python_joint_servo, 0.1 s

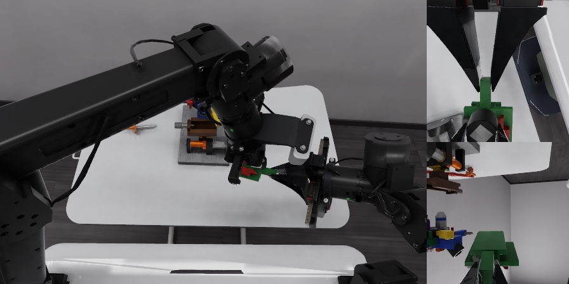R joints 9 51 23 -16 -53 141, 204 -134 209, 30 86 -42, -95 33 0, 10. L joints -55 115 113 -71 17 51, 216 -96 248, -12 -40 -91, -95 32 -1, 23. Camera 0 -1 700, 48 -2 -88, 1 -100 3
right.servo_j([0.160, 0.896, 0.403, -0.277, -0.923, 2.454])
right.gripper.move(0.010)
left.servo_j([-0.962, 2.007, 1.973, -1.232, 0.292, 0.893])
left.gripper.move(0.023)

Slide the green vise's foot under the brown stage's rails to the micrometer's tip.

right.servo_j([0.161, 0.896, 0.403, -0.279, -0.923, 2.453])
right.gripper.move(0.000)
left.servo_j([-0.963, 2.011, 1.972, -1.236, 0.286, 0.894])
left.gripper.move(0.000)
